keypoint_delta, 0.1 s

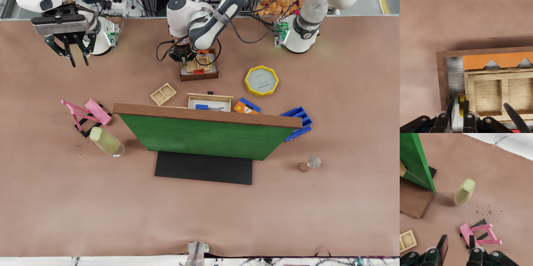R -384 615 458, -8 93 -36, -93 -20 -30, 31. L -92 989 718, -1 100 0, 100 1 3, 13. Camera 1042, -1 94 34, 100 2 0

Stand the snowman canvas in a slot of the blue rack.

R527525519505503508496503506 L503483500506500501497500501
